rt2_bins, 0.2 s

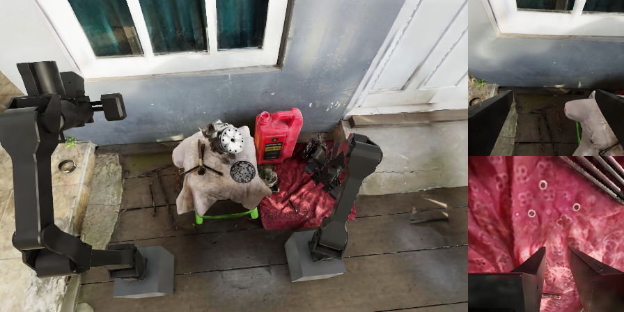R 286 -421 -244, -3 2 -100, -85 -53 2, 22. L 349 303 292, 77 0 -63, 1 -100 1, 86. Camera -126 -22 762, 52 -3 -85, -9 -100 -2

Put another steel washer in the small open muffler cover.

0 125 103 116 130 128 137 190 128 128 128 128 128 128 0
